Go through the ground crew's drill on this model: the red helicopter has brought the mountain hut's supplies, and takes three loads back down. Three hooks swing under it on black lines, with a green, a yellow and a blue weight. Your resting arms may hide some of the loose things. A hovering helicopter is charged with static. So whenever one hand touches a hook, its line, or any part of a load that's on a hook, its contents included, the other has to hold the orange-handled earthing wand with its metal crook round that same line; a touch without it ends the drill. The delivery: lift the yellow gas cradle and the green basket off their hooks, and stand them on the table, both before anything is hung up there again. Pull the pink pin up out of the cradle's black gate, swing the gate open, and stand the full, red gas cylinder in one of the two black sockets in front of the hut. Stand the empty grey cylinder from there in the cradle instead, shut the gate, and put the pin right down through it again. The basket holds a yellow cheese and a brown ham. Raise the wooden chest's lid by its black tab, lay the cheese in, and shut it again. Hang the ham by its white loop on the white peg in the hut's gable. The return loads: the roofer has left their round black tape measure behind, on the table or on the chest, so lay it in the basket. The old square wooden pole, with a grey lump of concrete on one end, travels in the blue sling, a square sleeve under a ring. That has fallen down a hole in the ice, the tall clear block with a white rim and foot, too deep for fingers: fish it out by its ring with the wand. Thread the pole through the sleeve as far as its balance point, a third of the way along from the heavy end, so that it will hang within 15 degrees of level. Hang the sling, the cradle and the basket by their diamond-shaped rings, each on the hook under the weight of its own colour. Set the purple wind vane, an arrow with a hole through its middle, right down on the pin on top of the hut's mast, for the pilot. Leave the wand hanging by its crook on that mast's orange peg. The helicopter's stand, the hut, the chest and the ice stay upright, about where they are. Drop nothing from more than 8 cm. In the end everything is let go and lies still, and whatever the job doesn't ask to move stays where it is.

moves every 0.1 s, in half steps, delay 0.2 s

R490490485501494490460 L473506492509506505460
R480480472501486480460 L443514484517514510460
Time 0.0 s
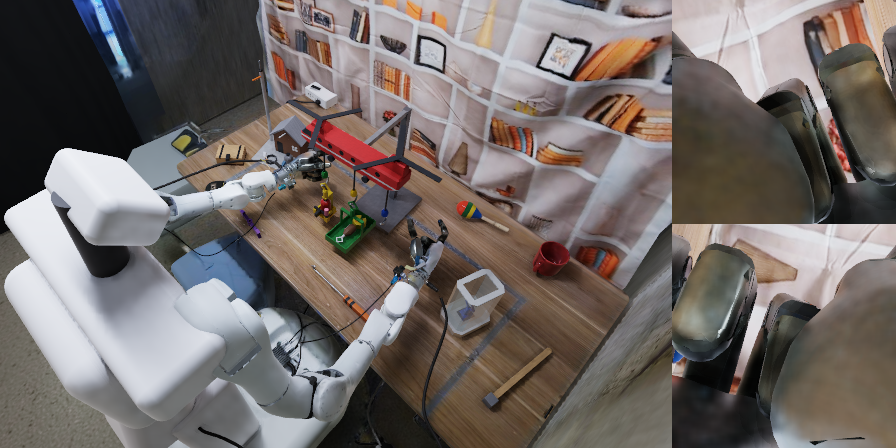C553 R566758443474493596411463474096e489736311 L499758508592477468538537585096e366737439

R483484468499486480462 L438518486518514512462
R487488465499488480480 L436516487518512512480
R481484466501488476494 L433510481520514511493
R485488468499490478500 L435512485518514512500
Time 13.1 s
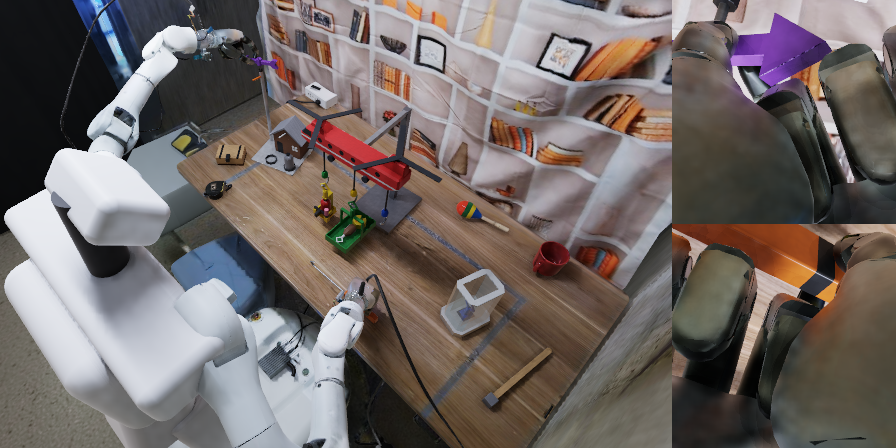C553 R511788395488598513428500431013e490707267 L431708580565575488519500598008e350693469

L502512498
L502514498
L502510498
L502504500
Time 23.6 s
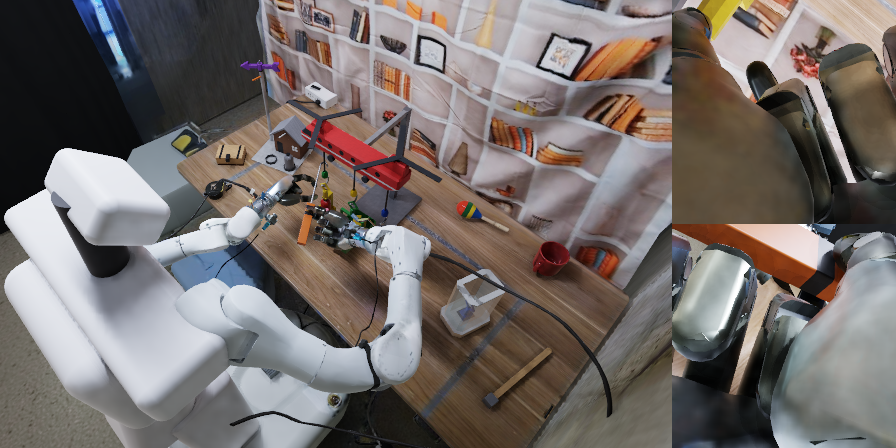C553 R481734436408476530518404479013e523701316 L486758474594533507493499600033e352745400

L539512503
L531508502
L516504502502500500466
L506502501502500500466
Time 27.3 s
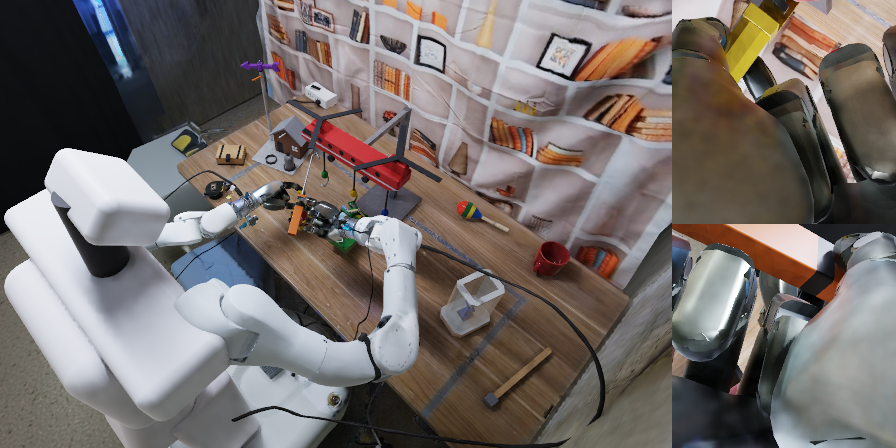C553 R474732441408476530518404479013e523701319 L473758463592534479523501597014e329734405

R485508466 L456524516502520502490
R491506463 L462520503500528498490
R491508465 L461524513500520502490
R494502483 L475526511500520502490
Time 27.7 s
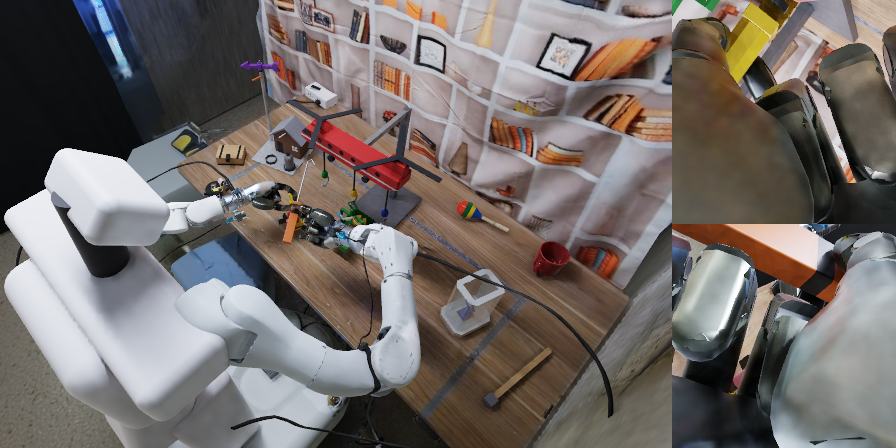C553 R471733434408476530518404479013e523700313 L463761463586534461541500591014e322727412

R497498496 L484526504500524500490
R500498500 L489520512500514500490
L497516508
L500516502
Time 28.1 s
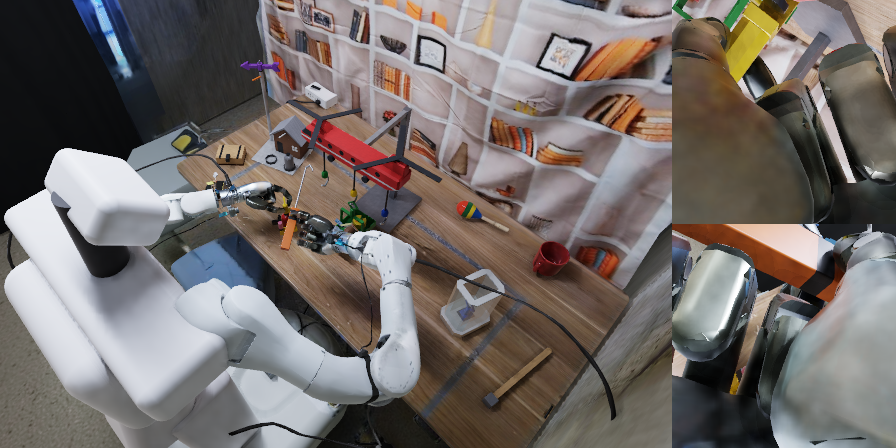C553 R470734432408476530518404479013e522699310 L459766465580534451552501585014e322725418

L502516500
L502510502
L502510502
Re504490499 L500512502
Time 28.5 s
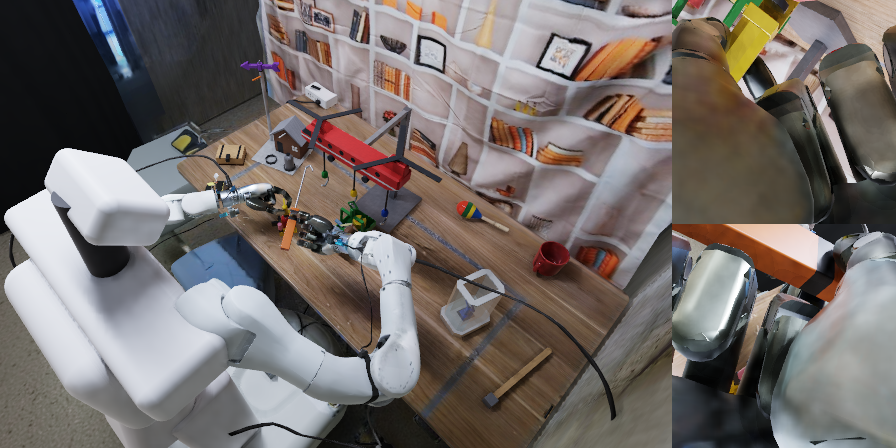C553 R470734432408476530518404479013e522699310 L460768465580534450553501585014e323726419

Re504490499 L500512500
L500508502
L502502502500500500526
L502500502500500500526
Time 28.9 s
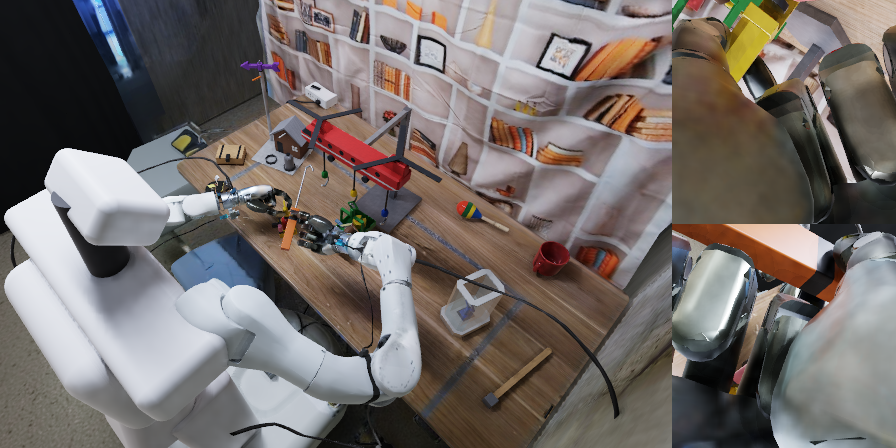C553 R471734432408476530518404479013e523698310 L459770465580534450553501585014e324727419

L502498502500500500517
L500500502
hold
hold
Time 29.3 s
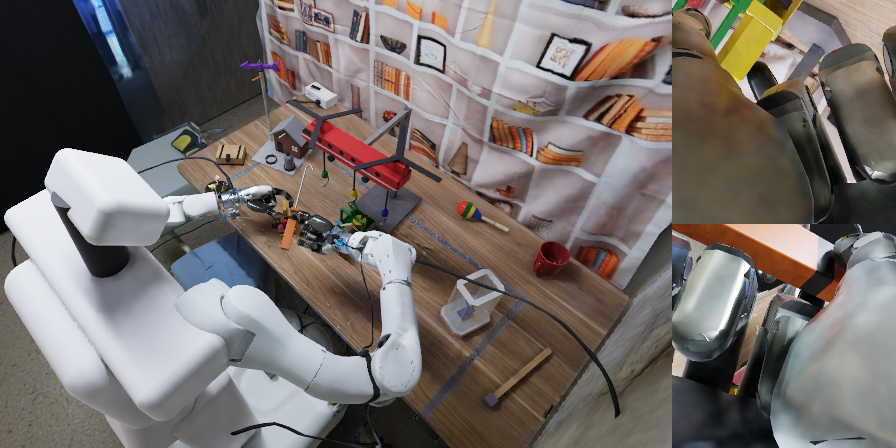C553 R470734432408476530518404479013e523697309 L460770465580534450553501585033e323726419

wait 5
R522506481503492492491 L485496508
R543512460506482483491 L470490518
R540508470502488488491 L474492516
R546502480501494490491 L476494513
R557508472500492488491 L471492512
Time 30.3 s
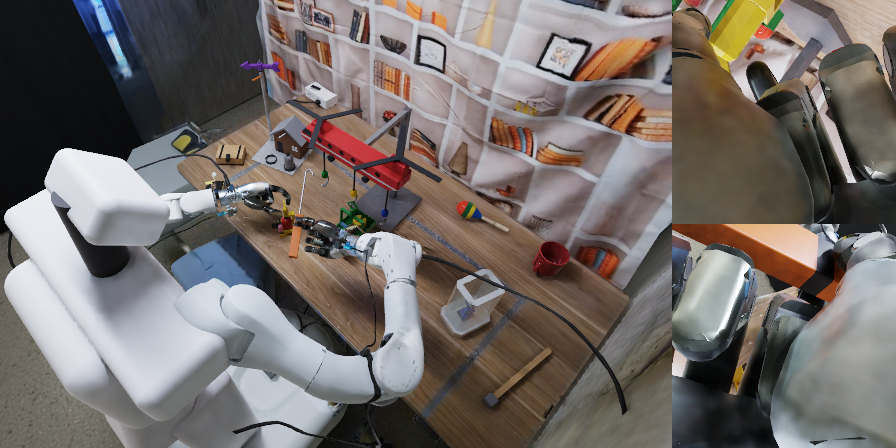C553 R476735426404483521512403478013e524695309 L456768468580534450553501585033e322724419

R563508475500494488491 L472492516
R559502486498496488491 L470472514
R561500492496500488491 L465450513
R566498493496502488491 L463436513
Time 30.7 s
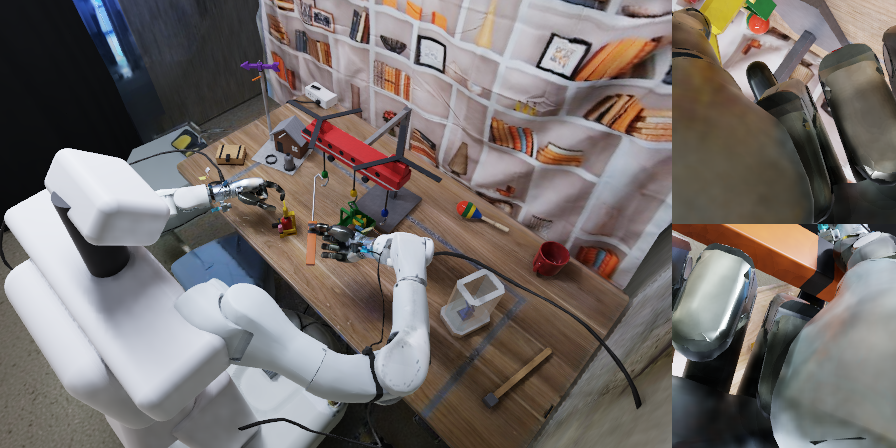C553 R486737421402491516505403478013e525692309 L451765471580534450553501585033e319721420

R546498496497502492491 L475458508
R539494505495502493491 L482456500502498500500
R542492508493502491491e513470520 L485442494
R550486513492504489491e513464522 L485426494
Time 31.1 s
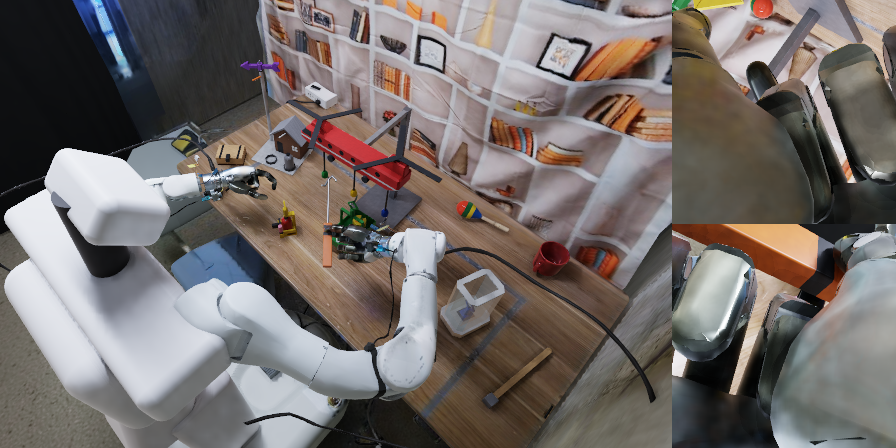C553 R496737420401498517499402481013e526688310 L446755473580534451552501585033e314715419

R533490508495504493491 L502432482502498500500
R513494504 L520440467
L530440457502498498500
L540454456
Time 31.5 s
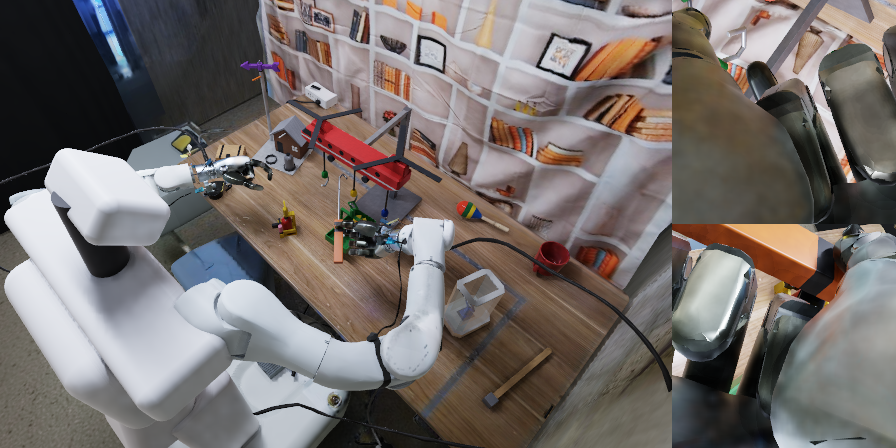C553 R502734422402503519494401484013e528684313 L446742470581534452551500586033e310711416

L548468451499498496500
Re504484501 L553474446
Re504482501 L539482460e506504513
R504502499 L541488462499500496500
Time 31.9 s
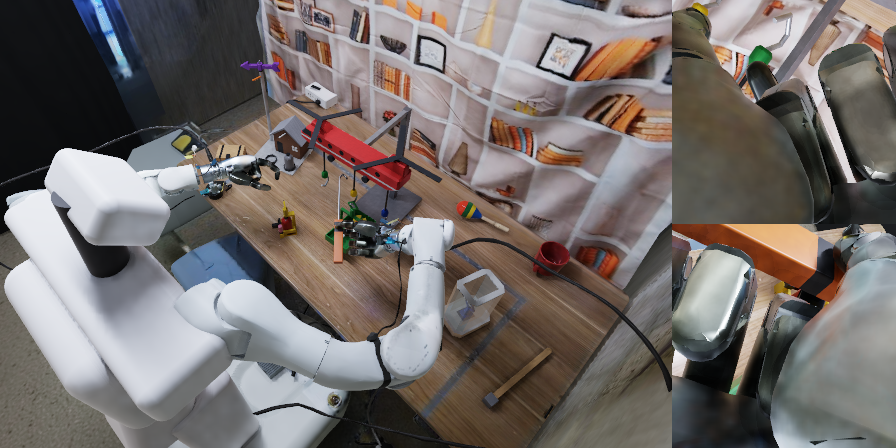C553 R502735422402502519495401485013e528683313 L456734461582533454549499587033e310711417

L551496459
L561494445499498496500
L543492462
L545502461497500496500
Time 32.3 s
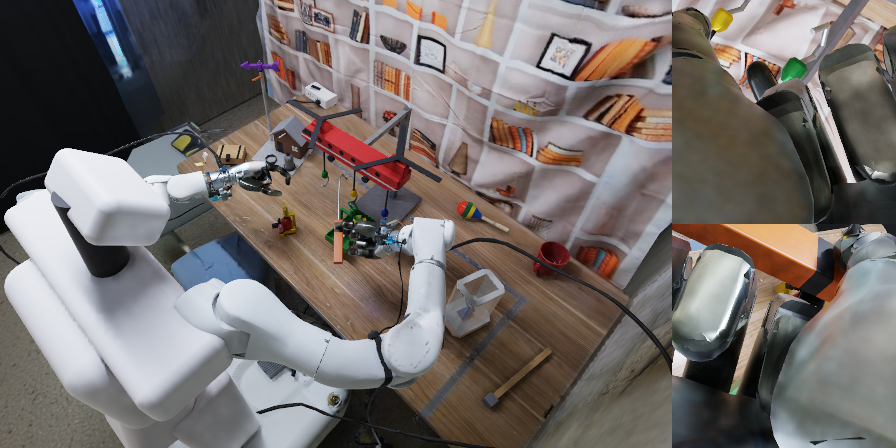C553 R502735422402503519494401485013e528682313 L464734455584533456547498588033e313714419

L553510462497498496500
Re503486504 L564510451495498495500
Re505484503 L543504464
R504502499 L544514470497498494500
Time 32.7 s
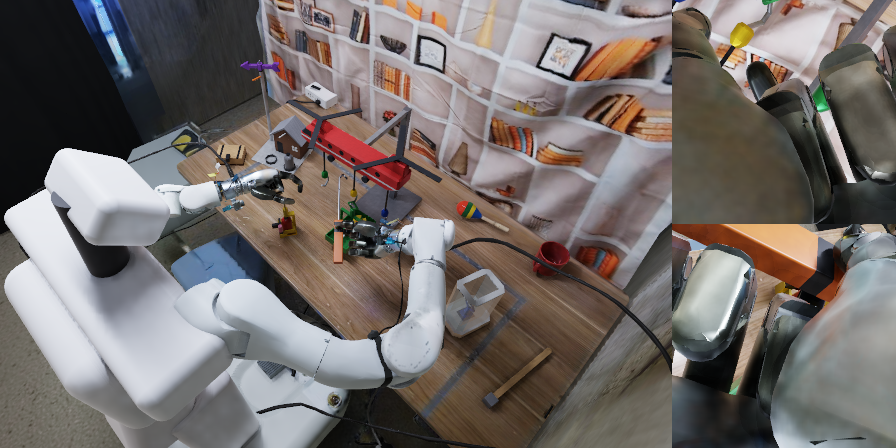C553 R502735422402502519495401484013e529681313 L475736447585530457545499589033e320721422

L553528475497496492500
L556538470493496493500
L541526476495498495500
L525526492495496495500
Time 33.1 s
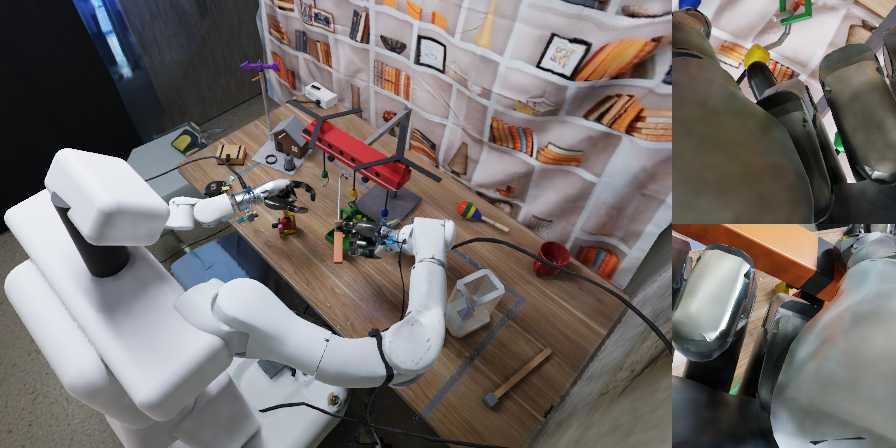C553 R502735422402503519494401485013e529680313 L483740444588526459543498590033e327728421

L517530506495496493500
L513534508495496495500
Re502488502 L511528509497496496500
Re503486504 L509520505
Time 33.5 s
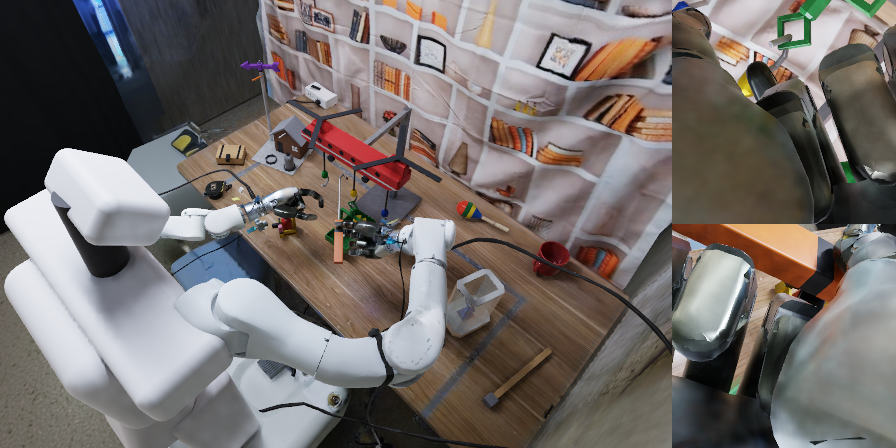C553 R502735422402503519494401485013e529679313 L487746444589521461540499591033e332733419

L506516503497498496500
L507512505
L506514503498498498500
L506512503498496498500
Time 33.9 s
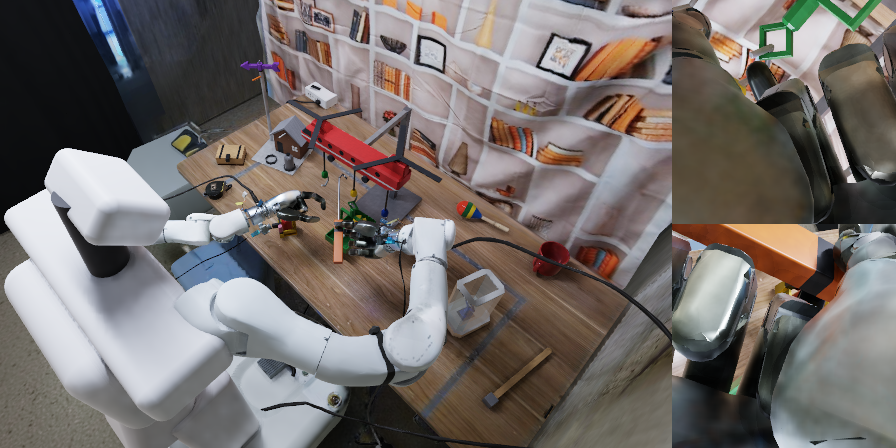C553 R502735422402503519494401485013e529678313 L488749445590519462539500592033e335735418

L506512503
L504508499
hold
hold
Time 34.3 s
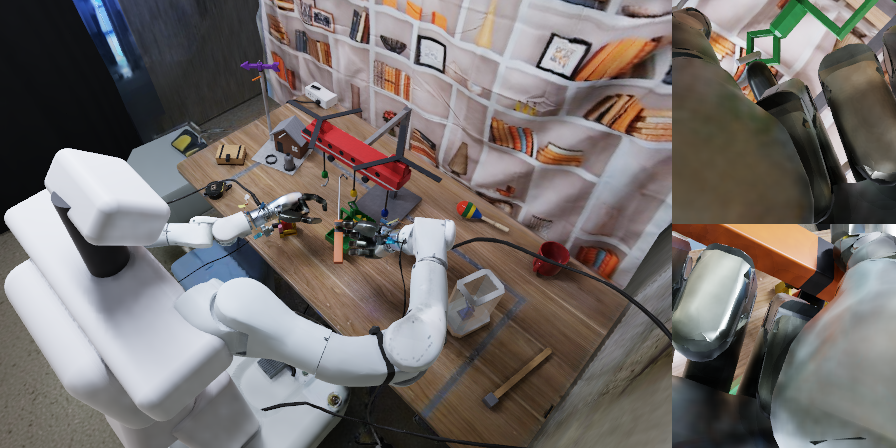C553 R502735422402503519494401485013e529678313 L489752446591518463538501593033e336736417

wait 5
R516500498496498503491
R532500498495498505491
R526500500
R522500499
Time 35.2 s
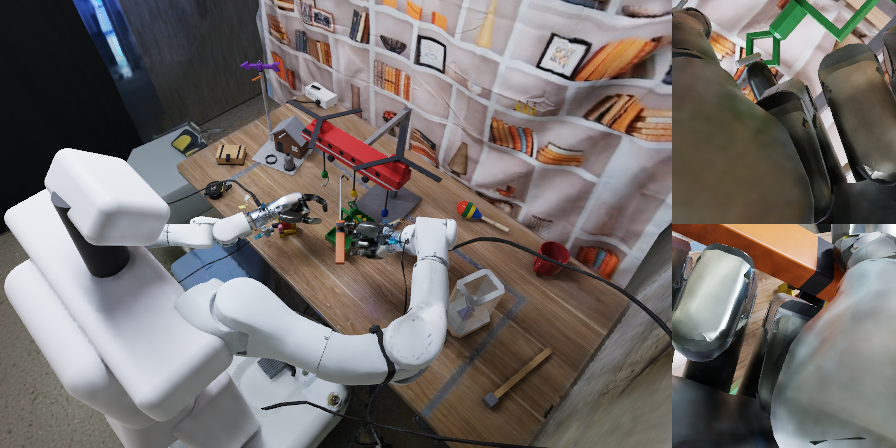C553 R505735421402501518496401486013e529678314 L489752446591518463538500593033e336736417

R521502493
R522502495
R511502490
R502502488
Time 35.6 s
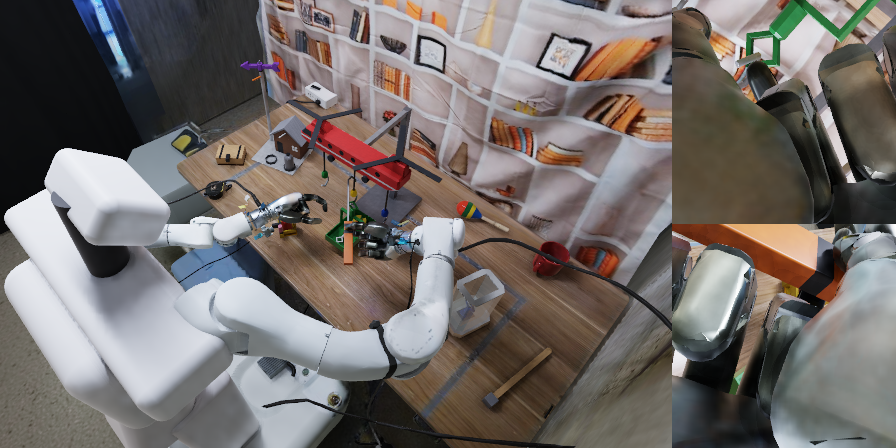C553 R510735420402501518496401487013e530677315 L489752446591518463538500593033e336736417

R500502484
R498504484
R498506484
R496506486
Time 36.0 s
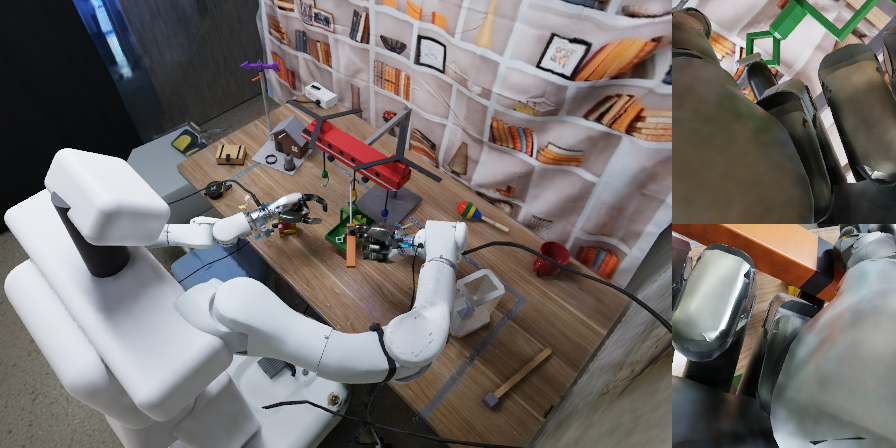C553 R511735418402501519496401487013e529677313 L489752446591518463538500593033e336736417

R495504493
R495502497
R496502499
hold
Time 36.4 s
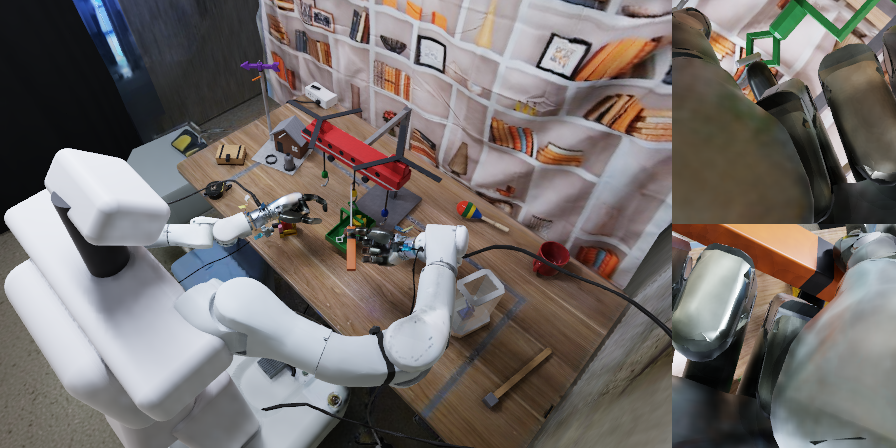C553 R510735416402501519496401487013e529677312 L489752446591518463538500593033e336736417

hold
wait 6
L514500496500484498500
L527498492500468498500
L543504486496464499500
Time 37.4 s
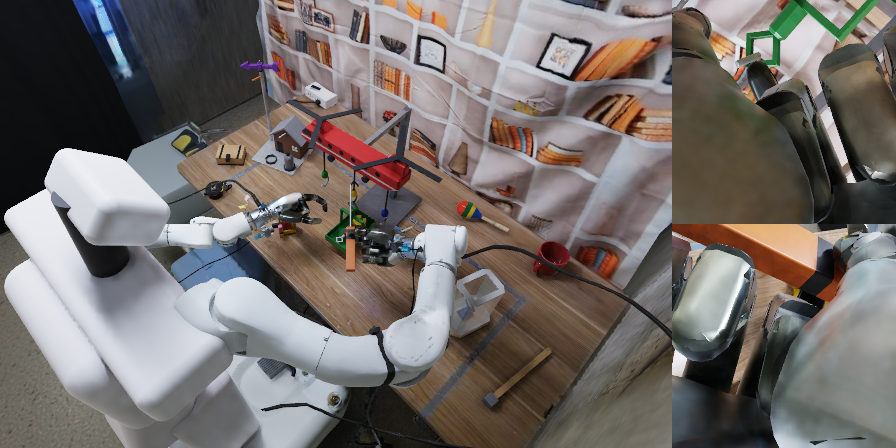C553 R510736416402501518496401487013e529677312 L490752447593518468533499595033e339738414

L550504493498464498500
L550516511498472498500
L550522523498480498500
L546526538500486500500
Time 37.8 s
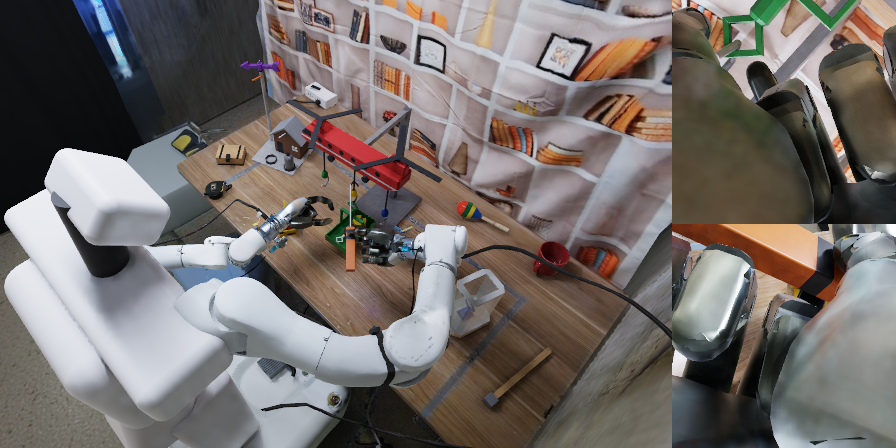C553 R510736416402501518496401487013e529677312 L498753447598517492508500600033e351745404

L546526540500492500500
L549522534
L554518525500496500500
L540508513
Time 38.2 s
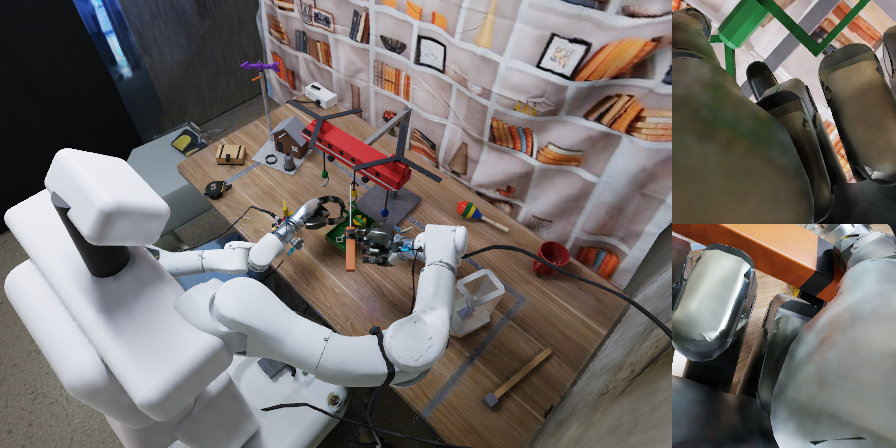C553 R510736416402501518496401487013e529677312 L509759454599517499501500600033e365748402

L523504503
L510502501
L508502501
L506500499500500500465
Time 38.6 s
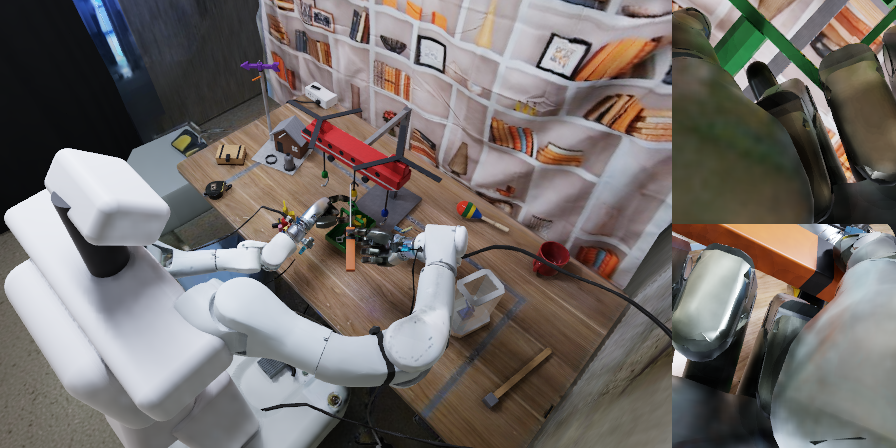C553 R510736416402501518496401487013e529677312 L513760455599517500500500600033e370748403

L502500500500500500465
L500500500500500500490
L500500500500500500490
L500500500500500500490
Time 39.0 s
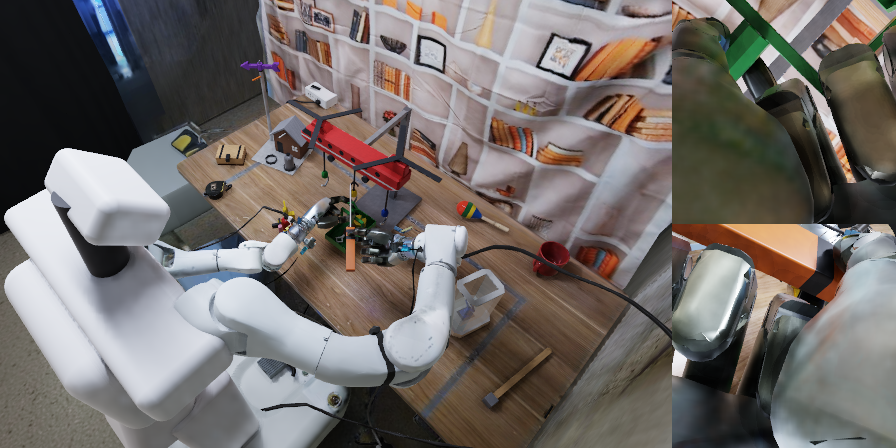C553 R510736416402501518496401487013e529677312 L514760455599517500500500600014e371748403

L498488498
L495478497
L492470489
L488472484
L485480480
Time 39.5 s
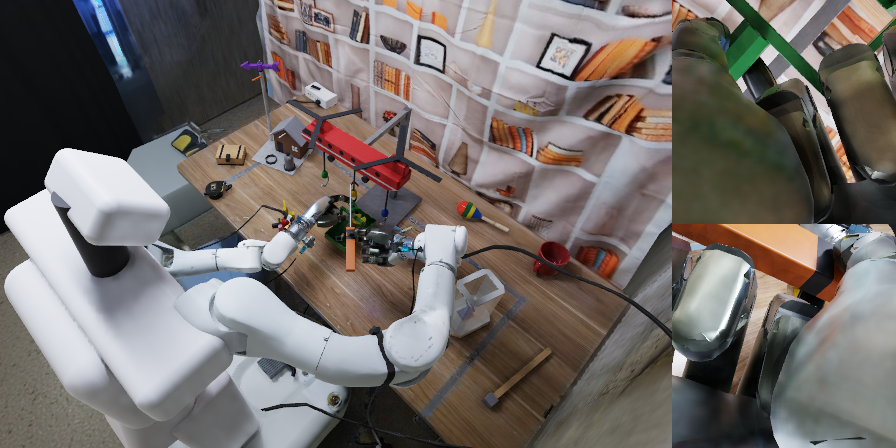C553 R510736416402501518496401487013e529677312 L513757455599517500500500600014e370748403

L485486482
L488490486
L490492487
L490494487
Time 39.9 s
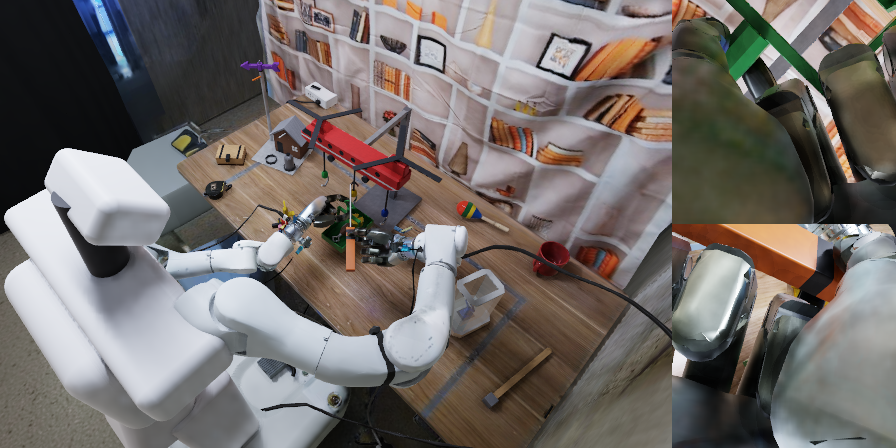C553 R510736416402501518496401487013e529677312 L510754451599517500500500600014e367748401

L488496487
L488496487
L491498491
L495498497
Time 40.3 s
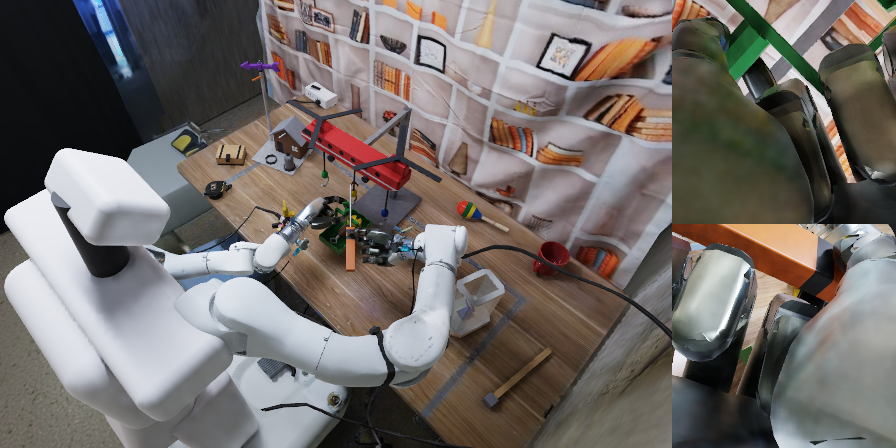C553 R510736416402501518496401487013e529677312 L509753449599517500500500600014e366748400

L498496500e499500490
L498496500e499500490
hold
hold
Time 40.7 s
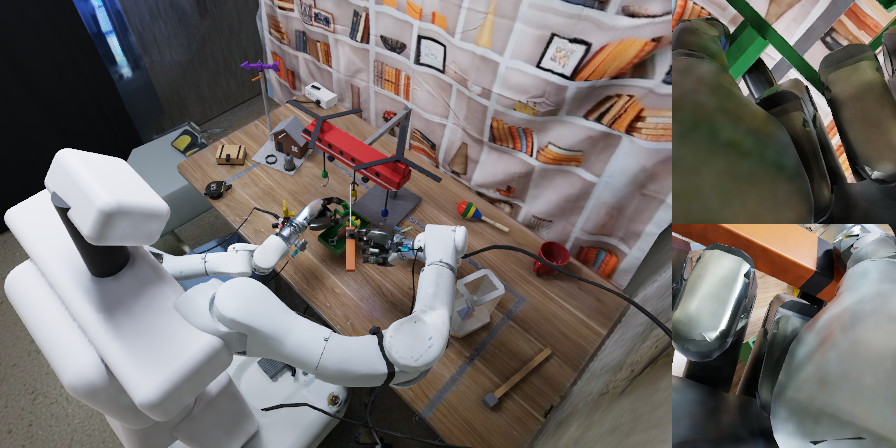C553 R510736416402501518496401487013e529677312 L508753449599517500500500600014e364748399

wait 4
L487494492500506500490
L474494485502512498490
R495496521 L466496485502512498490
R490492542 L466500487502510500490
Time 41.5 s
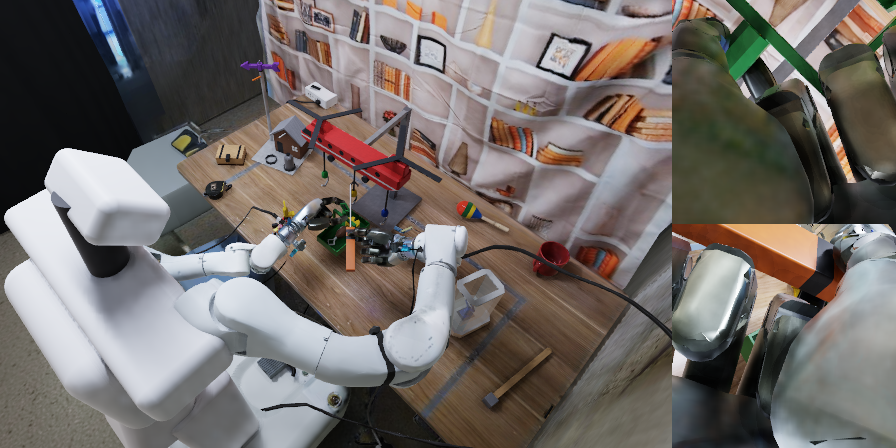C553 R510736416402501518496401487013e529677313 L506752447599516496504500600014e361747399

R470492530 L470498488500510498490
R455494510 L474498489500510498490
R459504481 L479500493502508500490
R475508465 L483500494
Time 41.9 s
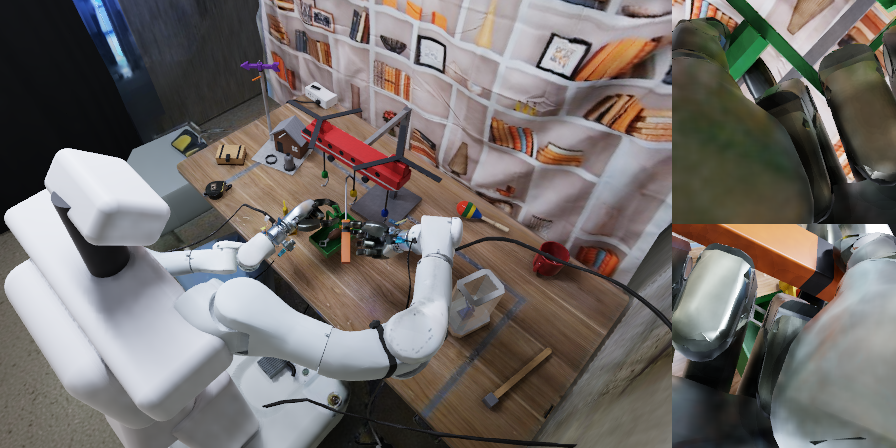C553 R504735422402501519496401487013e529677314 L500751444598514489512499599014e353746401

R487508465 L487500496500504498490
R491502481 L494500497
R496502484 L494502499
R500502484 L494502499
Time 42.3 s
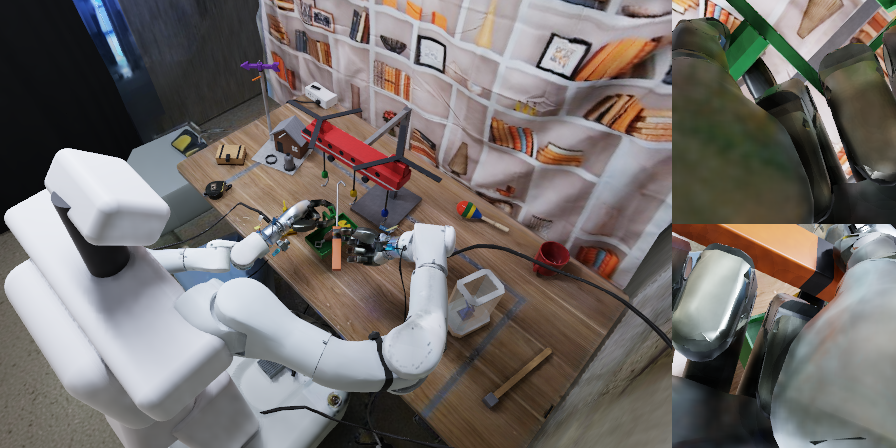C553 R500736416402501518496401487013e528678309 L498751443598513486515498599014e349745402

R502504482 L496502499
R500504484 L496500501
R500504484 L496500499500502500490
R500504484 L496500499
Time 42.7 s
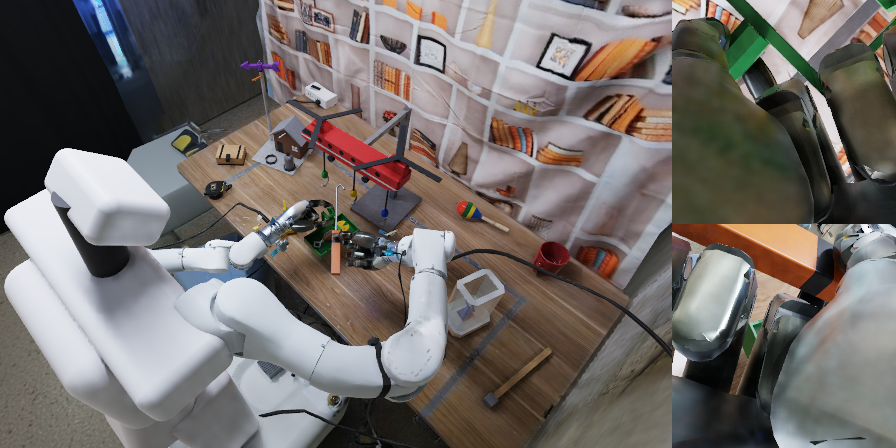C553 R500736413402501518496401487013e527677306 L497751443598513485515498599014e348744402

R500504484 L496502499
R499502490
R499502496
hold
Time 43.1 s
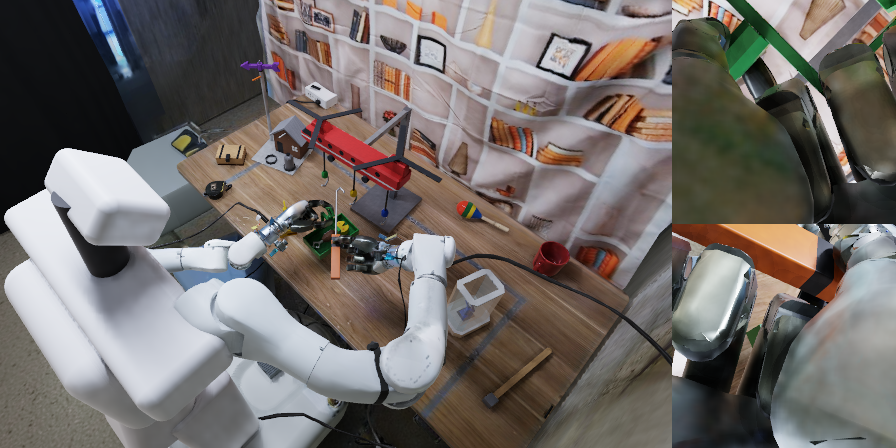C553 R500737410402501518496401487013e527677304 L497751442598513485516498599014e348744403

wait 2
R521494491509490491491
R542484484518478481491
R552472485523476479491
R551470489525478478491
